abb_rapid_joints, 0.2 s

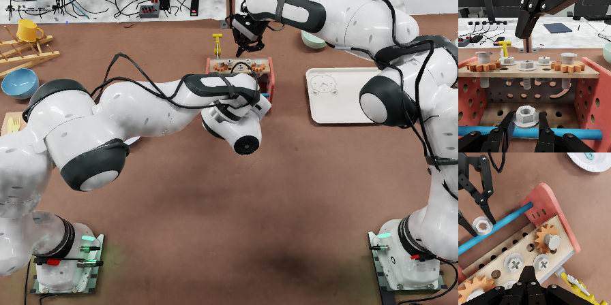R joints 37 42 -6 -69 29 117 -125, 614 -26 206, -8 38 -92, 56 78 28, 0. L joints -72 38 15 -101 84 137 -131, 506 -32 128, 88 0 -48, 0 -100 -1, 32. Camera -188 -2 1049, 44 2 -90, -1 -100 -2
T_ROB_R: MoveAbsJ [36.6,41.9,-6.0,-69.4,28.7,117.4,-125.0], vmax, fine, tool0;
T_ROB_R: g_MoveTo 0.0;
T_ROB_L: MoveAbsJ [-72.5,38.0,15.3,-101.4,84.1,137.0,-130.7], vmax, fine, tool0;
T_ROB_L: g_MoveTo 32.0;

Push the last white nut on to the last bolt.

T_ROB_R: MoveAbsJ [36.4,42.9,-5.9,-69.3,28.4,116.6,-125.8], vmax, fine, tool0;
T_ROB_R: g_MoveTo 0.2;
T_ROB_L: MoveAbsJ [-72.6,37.5,15.3,-102.1,84.1,137.0,-131.1], vmax, fine, tool0;
T_ROB_L: g_MoveTo 0.0;
